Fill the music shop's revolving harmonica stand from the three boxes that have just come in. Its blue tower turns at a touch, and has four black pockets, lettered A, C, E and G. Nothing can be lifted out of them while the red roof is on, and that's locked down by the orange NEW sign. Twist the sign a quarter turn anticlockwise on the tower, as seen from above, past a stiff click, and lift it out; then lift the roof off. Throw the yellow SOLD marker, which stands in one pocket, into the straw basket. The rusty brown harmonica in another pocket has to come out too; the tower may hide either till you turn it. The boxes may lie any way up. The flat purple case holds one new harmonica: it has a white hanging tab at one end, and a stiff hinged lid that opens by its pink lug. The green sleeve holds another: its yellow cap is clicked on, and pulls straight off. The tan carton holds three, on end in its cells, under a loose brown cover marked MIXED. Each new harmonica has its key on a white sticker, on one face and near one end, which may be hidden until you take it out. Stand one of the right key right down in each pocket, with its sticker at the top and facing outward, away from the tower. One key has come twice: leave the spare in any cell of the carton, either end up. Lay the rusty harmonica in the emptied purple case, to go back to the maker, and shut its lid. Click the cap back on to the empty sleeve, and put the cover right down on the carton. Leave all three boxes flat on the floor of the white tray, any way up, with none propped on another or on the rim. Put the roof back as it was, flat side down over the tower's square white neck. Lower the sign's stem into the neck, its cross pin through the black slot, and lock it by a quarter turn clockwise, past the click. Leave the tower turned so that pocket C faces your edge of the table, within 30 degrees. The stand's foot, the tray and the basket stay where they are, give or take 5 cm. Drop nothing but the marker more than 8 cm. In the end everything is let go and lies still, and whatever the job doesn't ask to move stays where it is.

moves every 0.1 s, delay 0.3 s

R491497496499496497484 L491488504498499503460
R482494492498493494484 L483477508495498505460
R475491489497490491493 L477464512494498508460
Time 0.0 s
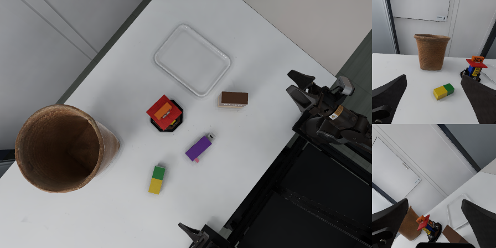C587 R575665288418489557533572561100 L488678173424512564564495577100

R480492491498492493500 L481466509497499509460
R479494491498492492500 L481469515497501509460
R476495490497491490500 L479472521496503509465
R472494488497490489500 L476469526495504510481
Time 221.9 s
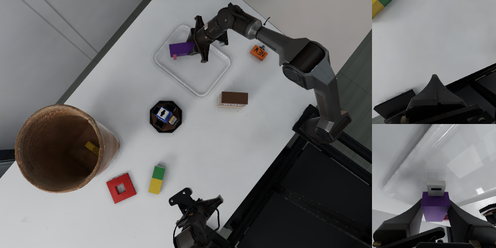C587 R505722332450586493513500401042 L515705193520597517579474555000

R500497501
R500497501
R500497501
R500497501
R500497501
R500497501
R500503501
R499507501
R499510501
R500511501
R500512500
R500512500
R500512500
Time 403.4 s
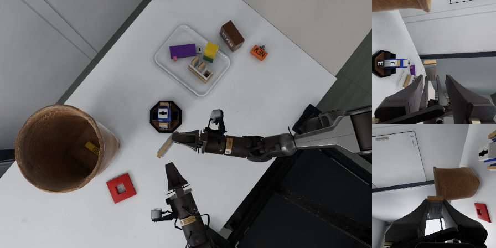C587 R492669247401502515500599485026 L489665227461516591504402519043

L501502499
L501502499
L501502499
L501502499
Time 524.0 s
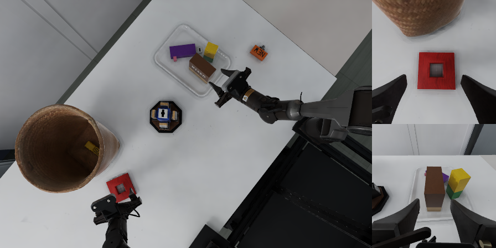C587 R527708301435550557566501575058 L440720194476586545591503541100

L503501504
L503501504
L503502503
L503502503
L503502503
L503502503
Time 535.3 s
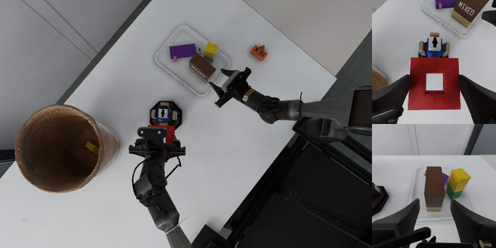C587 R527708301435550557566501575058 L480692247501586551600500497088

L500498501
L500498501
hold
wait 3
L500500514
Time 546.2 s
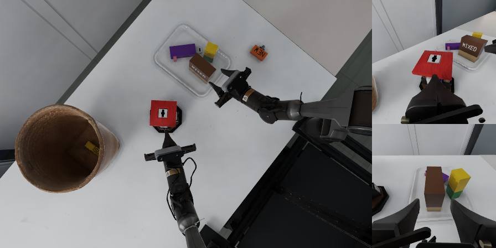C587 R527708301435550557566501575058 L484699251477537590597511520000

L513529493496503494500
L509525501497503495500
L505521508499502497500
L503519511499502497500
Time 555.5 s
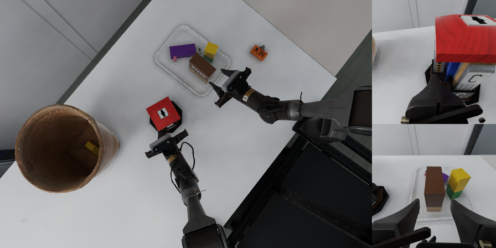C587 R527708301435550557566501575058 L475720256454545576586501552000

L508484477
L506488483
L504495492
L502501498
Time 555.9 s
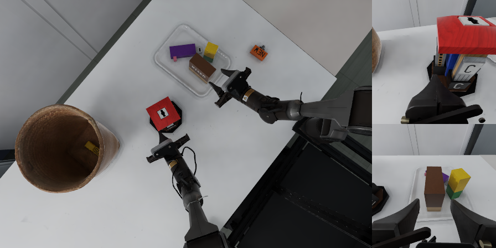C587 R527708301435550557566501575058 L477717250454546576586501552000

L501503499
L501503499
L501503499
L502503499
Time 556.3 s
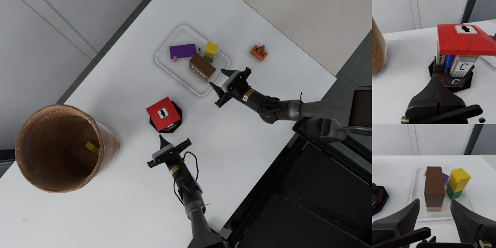C587 R527708301435550557566501575058 L478714248454545576586501551000

L502503500
L502503500
L502503500
L502503500
L501503500
L502503500
R496498487500492497526 L502502500
R492495474500484495526 L501502500
R491495465501478492513 L502503500
R491497462502475490500 L502502500
R495502465503475488500 L501502500
R497504467504476487500 L501502500
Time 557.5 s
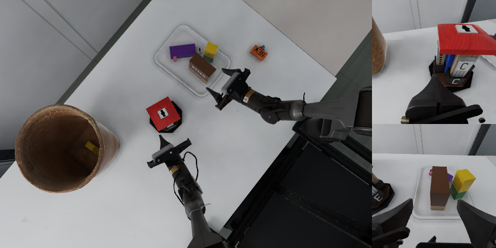C587 R526707297431552551560500580083 L478715247454546576586501551000

R500506471505477486500 L502502500
R501507475506477486500 L502502500
R502507480506478486500 L501502500
R504508483507479486500 L501502500
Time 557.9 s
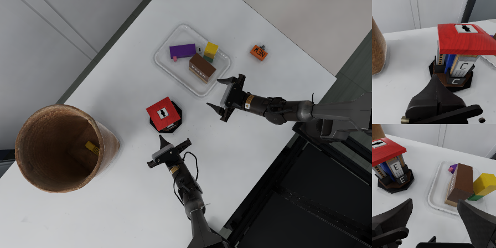C587 R525708286428561533536492593084 L478715247454546576586501551000

R508509490508481485500 L501502500
R511510494508482484500 L501502500
R513511499509483483500 L501502500
R515512502509483482500 L501502500
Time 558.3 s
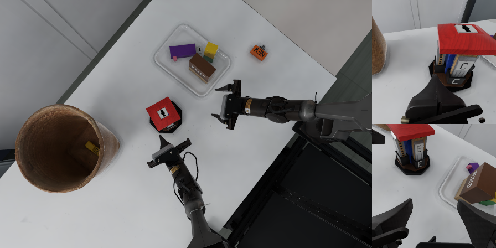C587 R527711278432571519510483598084 L478715247454546576586501551000

R517512506509484482500
R519513509510485481500
R521514513510486480500
R523515516510487479500
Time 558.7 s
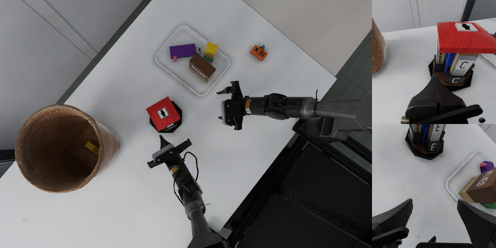C587 R532716277444582513486475596084 L478715247454546576586501551000

R525516520509488478500
R526515522510488478500
R527513525510489478500
R527511528510490477500
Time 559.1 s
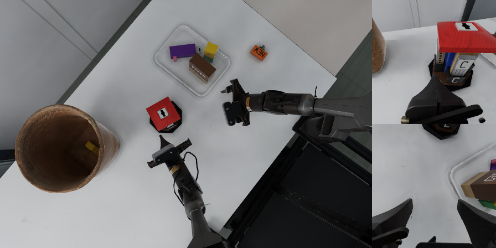C587 R539719280460590515465470589084 L478715247454547576586501551000

R528509531510490477500
R528507532510490476500
R528504534510491476500
R528502536510492476500
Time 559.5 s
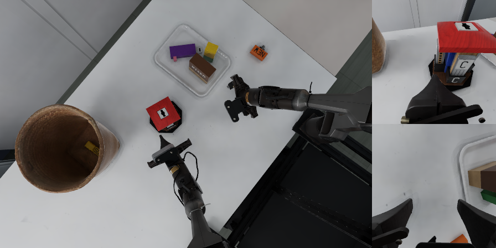C587 R547723287479596521448471580084 L478715247454547576586501551000

R528500538511493476500
R528498539511493475500
R526495541511494475500
R524493542511495475500
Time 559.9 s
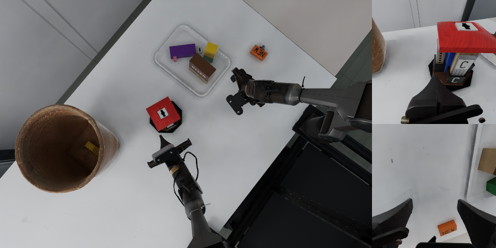C587 R555724298500595530434477571084 L478715247454547576586501551000

R517495530507497482500
R515494527507497484500
R513494527506498485500
R512494527507498485500
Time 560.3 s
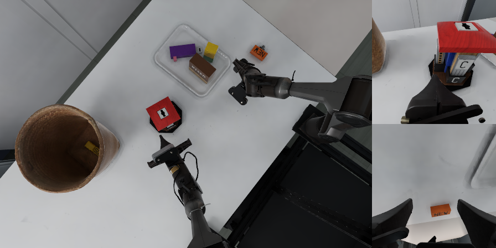C587 R562723310520589542424487564084 L478715247454547576586501551000

R510495522505499487500
R509498518504499490500
R509501516503500492500
R509503515503500493500
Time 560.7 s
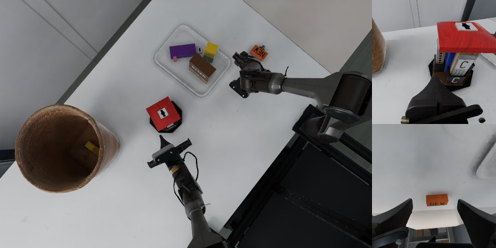C587 R565721317530582548421493561084 L478715247454547576586501551000

R508503514502500494500
R507502513502500495500
R507502512502501495500
R506502512502500495500
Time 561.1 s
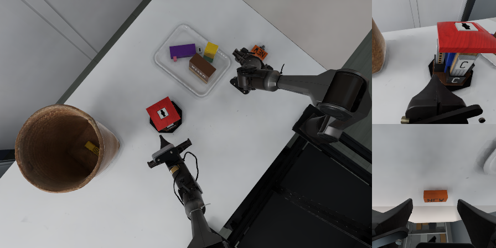C587 R567722321535579551420497560084 L478715247454547576586501551000

R506502511502501495500
R505501508502501496500
R505500506501501497500
R504499504501501497500
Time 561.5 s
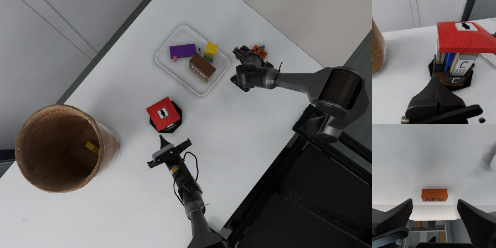C587 R568723324537577552419498559084 L478715247454547576586501551000

R504499504501501497500
R504499504501501497500
R504500504
R504500504
R504500504
R504500503
R504500504
R503500503
R503499503
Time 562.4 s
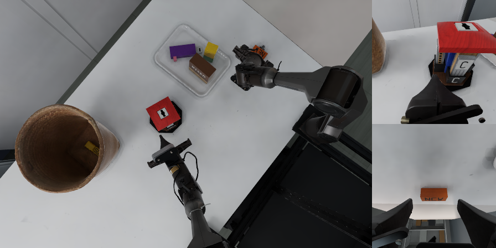C587 R568723325538576553419499559084 L478715247454547576586501551000

R503499502
R503500502
R503499502
R503499502
R503500502
R503500502
R503499502
R503499502
R503500502
R507504507
R510507511
R510508511
R509510509
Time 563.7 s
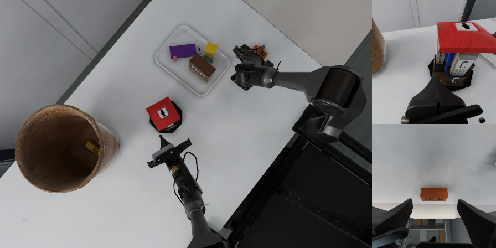C587 R568723325538576553419499559084 L478715247454547576586501551000

R508511507
R508511506501501499500
R506509504
R506508504
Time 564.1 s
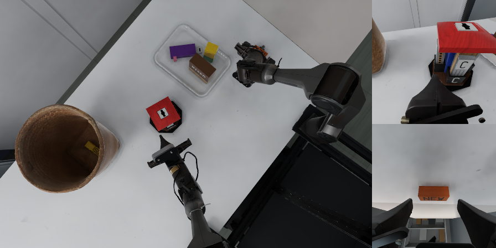C587 R570724329539575553419500559084 L478715247454547576586501551000

R506509504
R507510505
R507510505
R506508503
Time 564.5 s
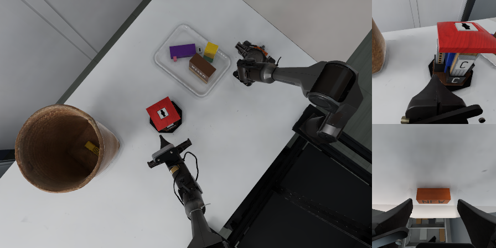C587 R571726330539575554420499559084 L478715247454547576586501551000

R505506501
R505504500
R504504500
R504503500
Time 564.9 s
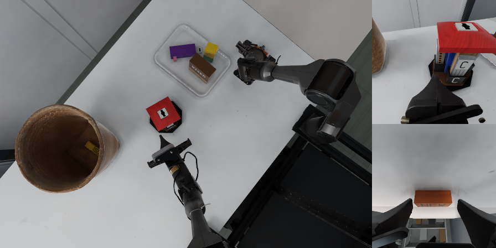C587 R572728332539575554420499560084 L478715247454547576586501551000

R504503499
R504503499
R504503500
R504503500
R504503500
R504503500
R504503499
R503503499
R502502499
R501502500
hold
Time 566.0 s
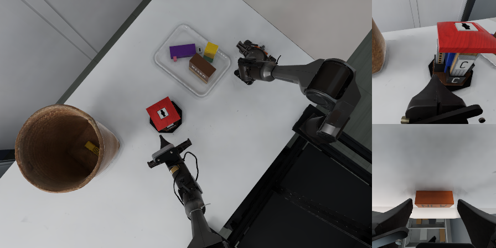C587 R573729332540574554420500560084 L478715247454547576586501551000

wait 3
R501501500500500500460
R501500500500500500460
R500500500500500500460
R500500499500500500460
R500500499500500500460
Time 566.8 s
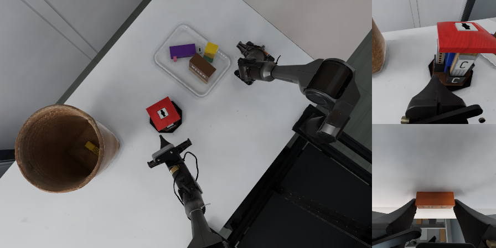C587 R573729332540574554420500560064 L478715247454547576586501551000

R500500500500500500460
hold
hold
hold
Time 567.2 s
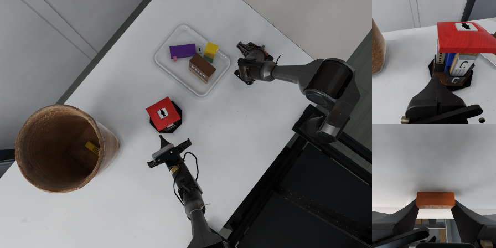C587 R573729332540574554420500560060 L478715247454547576586501551000

hold
R500489499 L504495486501507501500
R500478499 L508491473501513501500
R500477499 L508491473502512500500
R494474487496501505490 L507487478503514500500
R487474476491503510490 L505484481504516501500
R486478477492502510490 L504486485503513501500
R481480473490502511490 L504487489503514501500
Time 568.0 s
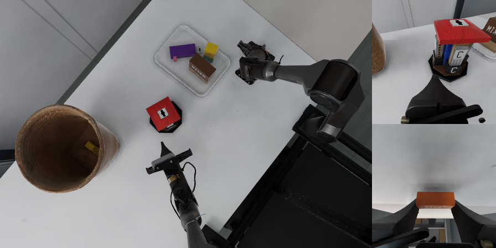C587 R573726331539575553420500560060 L479713241463547581591502540000

R476480470489502513490 L502486491503515500500
R476481472490502512490 L501487492503514500500
R474480470490502513490 L501485496503515500500
R471480469489502514490 L498483500504516500500
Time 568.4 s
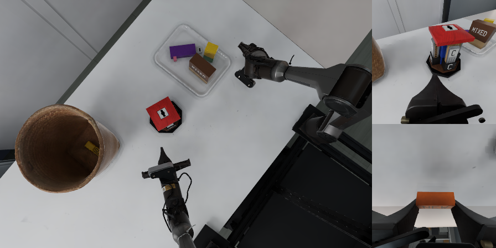C587 R570720324533584543422498563060 L479709236476544586597502526000

R473481471489502513490 L497483501504514500500
R470480471489502513490 L497484503503515500500
R468479470488502514490 L496486505502516499500
R469480472489501513490 L496489506502514498500
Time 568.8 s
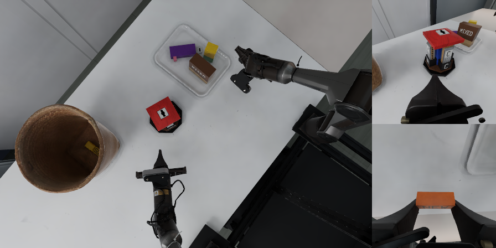C587 R562716315522592532426495567060 L478705235491542590600502509000

R467479471489501514490 L493489510502515498500
R465478470489501515490 L491488515502515498500
R466478472489501515490 L490489516502514498500
R464477472489501515490 L494494519501511498500
